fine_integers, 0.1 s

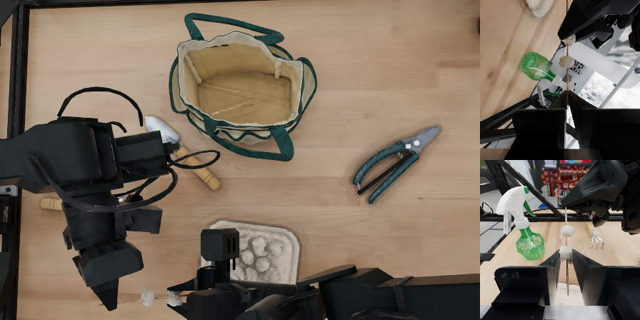R -111 133 103, -1 91 -41, 100 1 1, 16. L -108 208 155, -95 -14 -29, -18 -55 82, 1. Camera 4 -1 706, 12 8 -99, 0 -100 -8
-11121,13319,10340,-14968,-15242,-9786,1631,-10834,20783,15511,19022,-9008,-12933,148

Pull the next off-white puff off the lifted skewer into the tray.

-11128,12005,9429,-14992,-15247,-9787,1002,-10832,20790,15505,19023,-9022,-12935,0
